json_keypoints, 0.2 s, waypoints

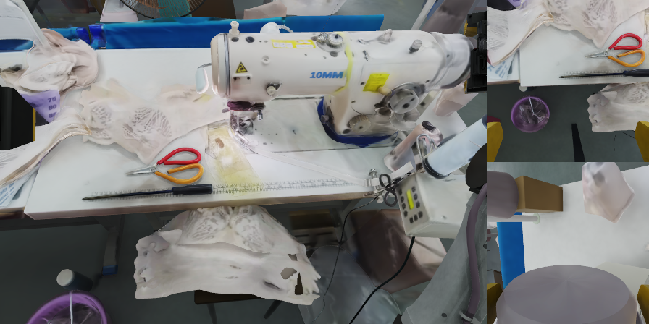R 516 -539 206, 57 -29 -77, -80 1 -60, 94. L 278 267 307, 49 -2 -87, -3 -100 1, 94. Camera 53 2 554, 55 -9 -83, -9 -99 4
{"right": {"points": [447.2, -504.0, 298.2, 561.4, -540.0, 240.6, 470.3, -538.8, 172.1]}, "left": {"points": [220.2, 269.7, 412.3, 276.7, 209.9, 308.1, 280.2, 323.8, 306.9]}}

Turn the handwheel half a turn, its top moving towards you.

{"right": {"points": [447.2, -504.0, 298.2, 554.0, -539.8, 235.0, 477.7, -538.8, 177.7]}, "left": {"points": [220.0, 269.7, 412.3, 276.7, 209.9, 308.1, 280.2, 323.8, 307.0]}}
